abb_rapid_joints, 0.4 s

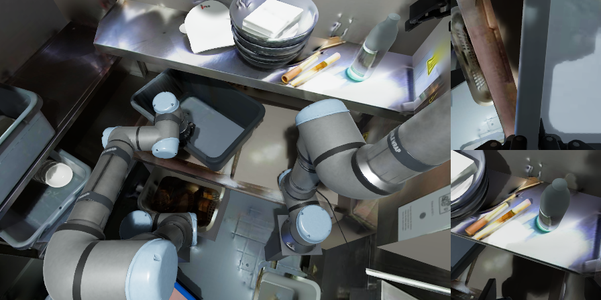R joints 10 -95 18 -18 -63 -78, 282 -431 739, 46 1 -89, -2 -100 -2, 88. L joints -91 -69 -130 -65 86 -55, 347 152 178, 11 -7 -99, 80 -59 13, 11. Camera -172 -11 1067, 48 0 -88, -2 -100 -1
T_ROB_R: MoveAbsJ [10.3,-94.6,18.2,-18.0,-63.1,-77.6], vmax, fine, tool0;
T_ROB_R: g_MoveTo 87.6;
T_ROB_L: MoveAbsJ [-90.6,-69.2,-129.9,-64.8,86.2,-54.6], vmax, fine, tool0;
T_ROB_L: g_MoveTo 10.5;

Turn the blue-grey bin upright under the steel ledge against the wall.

T_ROB_L: MoveAbsJ [-99.0,-86.6,-118.0,-57.4,89.2,-79.7], vmax, fine, tool0;
T_ROB_L: g_MoveTo 0.2;
